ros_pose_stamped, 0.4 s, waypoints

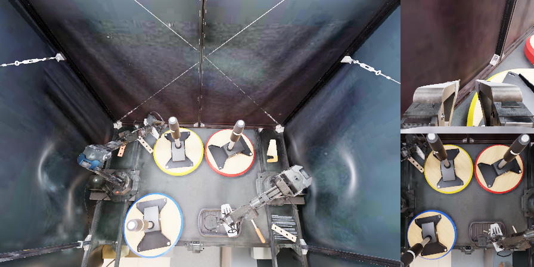R -198 -158 76, -7 7 -99, -98 -20 6, 11. L 375 229 137, 61 -68 -41, -75 -66 0, 19. Camera -217 9 1240, 43 -1 -90, 2 -100 2
right_pose: {position: {x: -0.1978, y: -0.1576, z: 0.0760}, orientation: {x: -0.774, y: 0.631, z: 0.052, w: 0.006}}
right_gripper: {position: 0.0107}
left_pose: {position: {x: 0.3749, y: 0.2294, z: 0.1374}, orientation: {x: 0.765, y: -0.344, z: 0.496, w: 0.223}}
left_gripper: {position: 0.0193}

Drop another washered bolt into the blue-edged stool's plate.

right_pose: {position: {x: -0.1859, y: -0.1619, z: 0.0542}, orientation: {x: -0.766, y: 0.642, z: 0.025, w: 0.005}}
right_gripper: {position: 0.0103}
left_pose: {position: {x: 0.3748, y: 0.2294, z: 0.1373}, orientation: {x: 0.765, y: -0.344, z: 0.496, w: 0.223}}
left_gripper: {position: 0.0191}
